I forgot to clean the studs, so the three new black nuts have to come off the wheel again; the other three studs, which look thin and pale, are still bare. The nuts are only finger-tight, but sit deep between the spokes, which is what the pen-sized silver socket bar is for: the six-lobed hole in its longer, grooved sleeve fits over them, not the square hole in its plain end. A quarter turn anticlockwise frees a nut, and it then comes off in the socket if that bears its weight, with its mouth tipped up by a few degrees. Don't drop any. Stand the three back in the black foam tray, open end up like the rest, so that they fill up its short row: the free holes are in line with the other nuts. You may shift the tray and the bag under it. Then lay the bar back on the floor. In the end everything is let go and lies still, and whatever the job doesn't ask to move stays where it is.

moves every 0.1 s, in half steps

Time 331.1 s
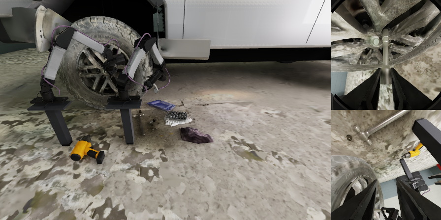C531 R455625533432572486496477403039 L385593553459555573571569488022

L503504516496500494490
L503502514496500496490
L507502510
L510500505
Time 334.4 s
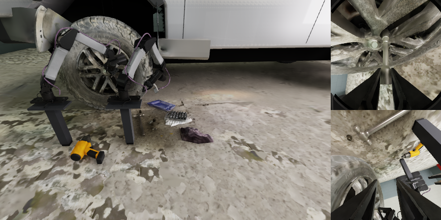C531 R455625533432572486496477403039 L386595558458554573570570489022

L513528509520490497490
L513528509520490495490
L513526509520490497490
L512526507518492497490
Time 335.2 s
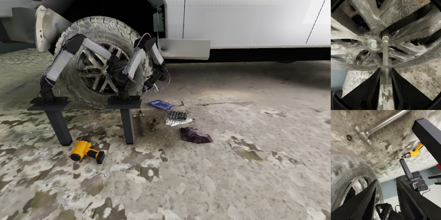C531 R455625533432572486496477403039 L388600559452543576571570505022

L500510504
L500510504
L500500500500500500490
L500500500
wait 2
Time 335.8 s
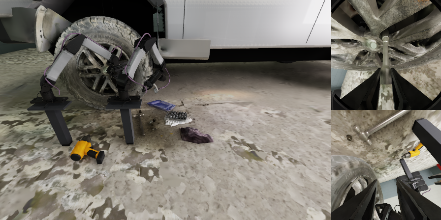C531 R455625533432572486496477403039 L388600560452543577572569506022

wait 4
L502502502502500500490
L504502504504500498490
L506504508505500490490
L511506509507500484490
L515508509508500471490
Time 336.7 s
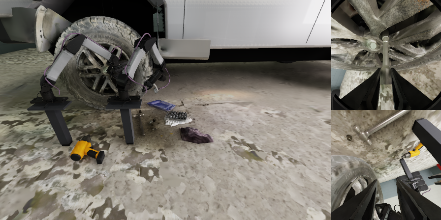C531 R455625533432572486496477403039 L388600560453543577573568507022

L517506509510500459490
L519502509509500445490
L521498511509502435490
L523496511508500427490
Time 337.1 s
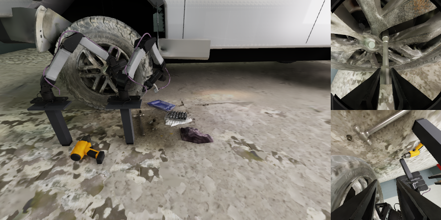C531 R455625533432572486496477403039 L388601560459545579581558508022

L525496511510500421490
L525496511510498419490
L525494511510498419490
L525492511510498419490
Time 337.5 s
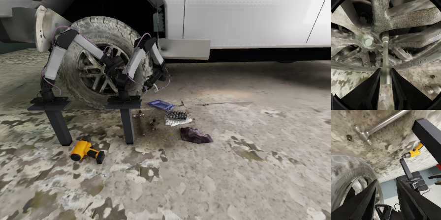C531 R455625533432572486496477403039 L388601560472552581593536510022

L525492513510498417490
L525490513510498419490
L523488513510500421490
L521486513510500423490
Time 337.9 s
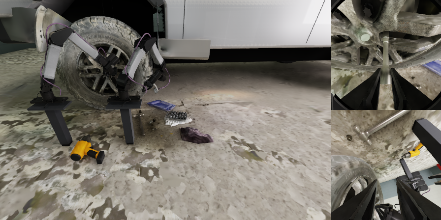C531 R455625533432572486496477403039 L389601560484555582599511512022

L521484513510502425490
L521482511510502427490
L519480509510502429490
L519476509510502431490
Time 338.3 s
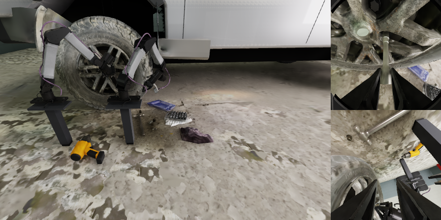C531 R455625533432572486496477403039 L389602560501554584597479513022

L517474509510502431490
L516472507512504431490
L514470507512504429490
L514468507512504429490
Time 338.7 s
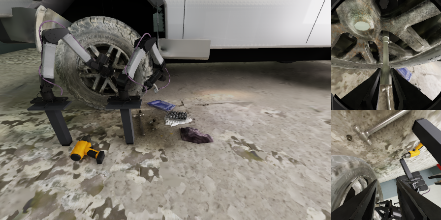C531 R455625533432572486496477403039 L390602560513550586590457512022

L512466507512502431490
L512466505514502431490
L510464505514502431490
L510464503516502431490
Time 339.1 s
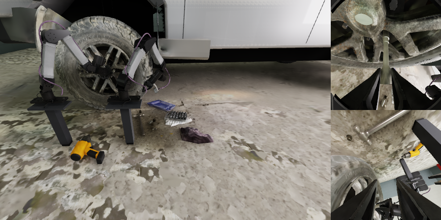C531 R455625533432572486496477403039 L390602560524543587575435511022

L508464504516502431490
L506468506516502433490
L502470504517502437490
L500474502515500447490
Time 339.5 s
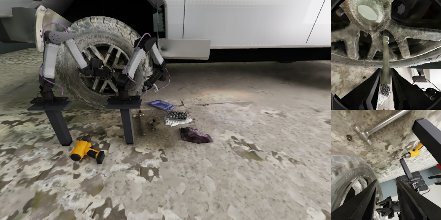C531 R455625533432572486496477403039 L390601560534531588554416509022

L498476500514500457490
L496480502518500471490
L494484500521502481490
L492490500523500487490
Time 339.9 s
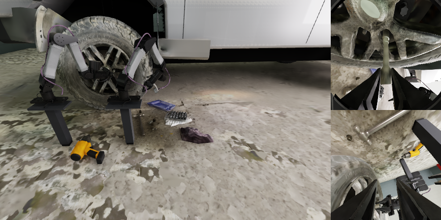C531 R455625533432572486496477403039 L391602560537524590545411505022

L490494499522500491490
L491494488520498495490
L491492480516498495490
L490494468514496499490
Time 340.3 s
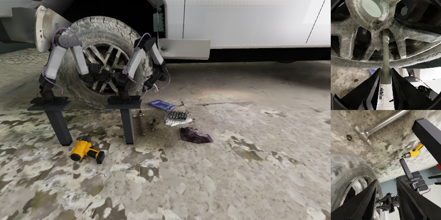C531 R455625533432572486496477403039 L391604559538519591544410501022

L488496463514494501490
L493502444515496513490
L498506432513498525490
L498510430512512531490
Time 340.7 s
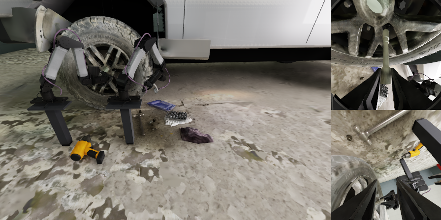C531 R455625533432572486496477403039 L391607550535521591553415499022

L505506438510528530490
L502498456509538526490
L502490466511544521490
L501482474513548517490
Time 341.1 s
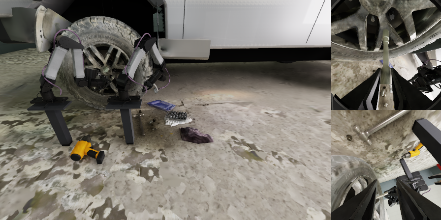C531 R455625533432572486496477403039 L388614543542531585567426493022

L503476476515550515490
L508474471517554515490
L514474467519558513490
L518478463521562513490
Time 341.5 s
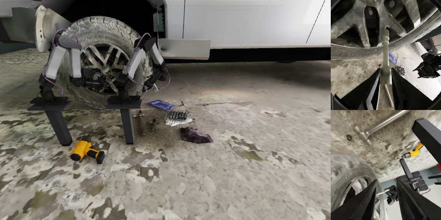C531 R455625533432572486496477403039 L384618541553538576574435481022

L516482461523564513490
L514486459525566513490
L512492455525568513490
R486496499500500506500 L511502449527568513490
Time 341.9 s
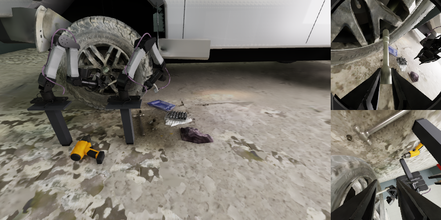C531 R455625533432572486496477403039 L381620539565540565573445461022

R470490498501500512500 L509512443527570513490
R458486494501500516500 L507518438527570511490
R448482495501498518500 L505514438530572508490
R430474496502498530500 L505512438532570504490
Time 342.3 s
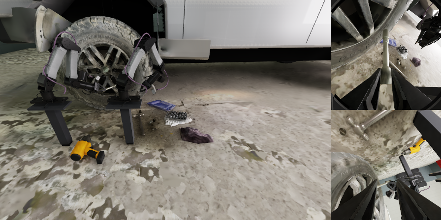C531 R450624532427567486497476403039 L378627534575544550566455441022

R416466499502498540500 L505512438534570500490
R432470500502498534500 L511500447528558496490
R424470496500500540500 L511500447530558492490
R415472491497500546500 L507502446532562492490
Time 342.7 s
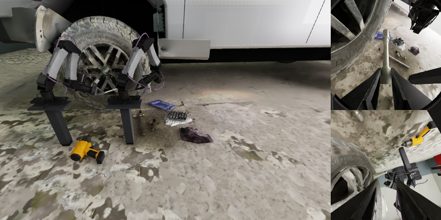C531 R440620532418555487501478402039 L376632530582544537554464424022

R427478488496500540500 L507502450526552491490
R423478488494500542500 L503508442523552489490
R425474492496500540500 L505506438523552487490
R425476492496500540500 L503508438521552487490
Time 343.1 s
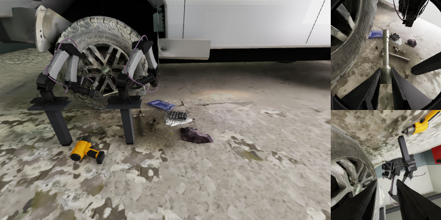C531 R430618531409539485507478403039 L374637528586542528541473413022

R429482490496500532500 L503504440519548485490
R441488491497502524500 L505498442515544485490
R452492493497504518500 L507496442511540483490
R460496494497504514500 L507492444507534484490
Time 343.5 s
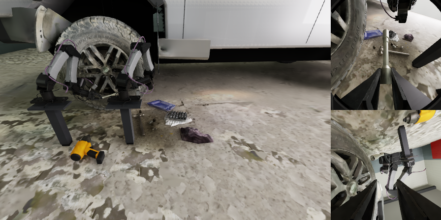C531 R422616530405529485509478403039 L373640526589541520530482406022

R468498496497502512500 L507490446505530482490
R472502498499502510500 L507488448503528482490
R474504497498502508500 L507488450501528482490
R474506495498500508500 L505486452499526482490
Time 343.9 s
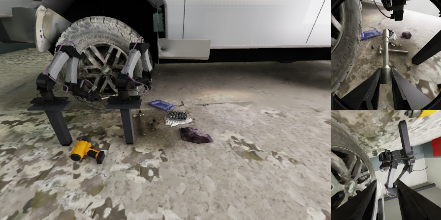C531 R418615529404525485509478403039 L373641524590541517525485404022

R474508495498500506500 L505486452499526482490
R478508497 L507484452497524480490
R484508497 L509482451495522480490
R490506499 L509480453493520480490
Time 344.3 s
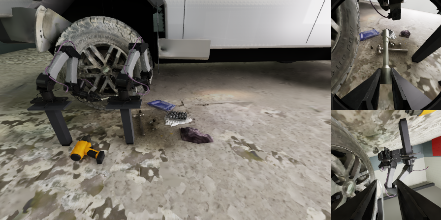C531 R416616529404524485510478403039 L372642524590541515521487403022

R494506498 L510478455493518480490
R494506496 L510478457493516480490
R494506496 L510476457493516480490
R496504496 L510476463495516480490
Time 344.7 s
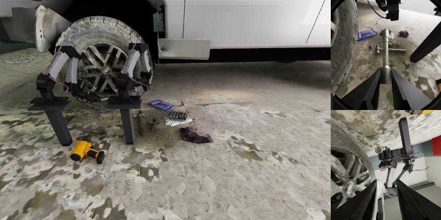C531 R415616529404523485510478403039 L372642522591539512519486403022

L508476470497514482490
L509478475497512484490
L507482482497508488490
L505488488500506492490
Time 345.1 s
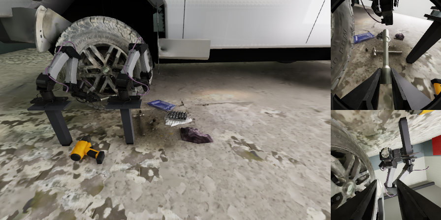C531 R415616529404523485510477403039 L373640519594534508514484402022

L504492494
L502498498
hold
hold
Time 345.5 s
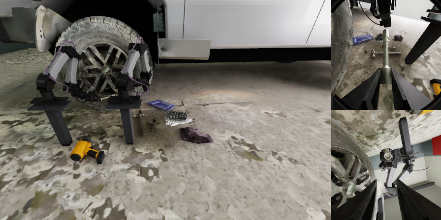C531 R415616529404523485510477403039 L374639519594532507512484402022

hold
R530508502501500488500
R558514507501500476500
R560514507501500476500
R579514512502498468500 L504490508504488508490
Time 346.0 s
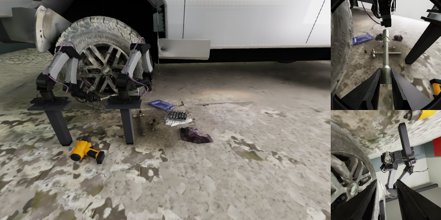C531 R421619529405528486507476403039 L373639519594532507513484402022

R587512513504496462500 L507478516511476515490
R575506514506496464500 L505476520513474517490
R583506514506496460500 L508466538521470521490
R589508513504496458500 L509454562529462522490
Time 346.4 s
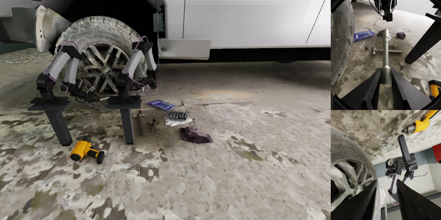C531 R431621530410541486504476403039 L374638516590540514521485403022

R579508514502496462500 L507456564529464518490
R587508515504498460500 L507456562529462520490
R593508513504498456500 L503456562527456523490
R581504514504498462500 L499458560527460521490
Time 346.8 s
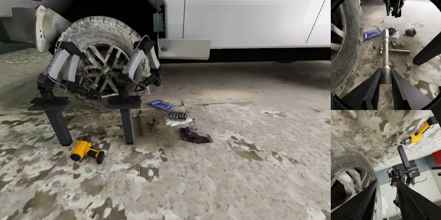C531 R439623531416553484502475403039 L376634518584547526532495405022

R591506517506498458500 L501452562529458520490
R599508517504498456500 L498450566529452522490
R587504515504500460500 L495456562527456519490
R565496515504500470500 L495454558527454521490
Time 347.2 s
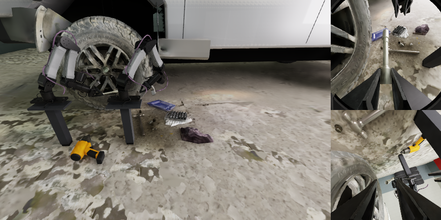C531 R450626532426565484499475403039 L379628520576552540542508410022

R541490510505500478500 L491458559525448525490
R529488512505500484500 L489450563528440529490
R527486515505500486500 L491440561530438530490
R525484515505502486500 L484442565528434531490
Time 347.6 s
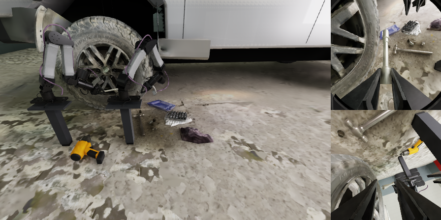C531 R452627531428567483498475403039 L381623522563556554552522417022

R525484515507502486500 L480444567528432533490
R521486515505502488500 L476444565528430535490
R515492509504500492500 L473442560528430535490
R506500504 L471436556528430537490
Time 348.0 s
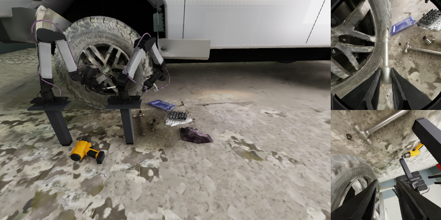C531 R455625534432572485497477403039 L384618527538560570563539433022

L469430554530430536490
L469422552530432536490
L467418548528434539490
L464418542526434541490
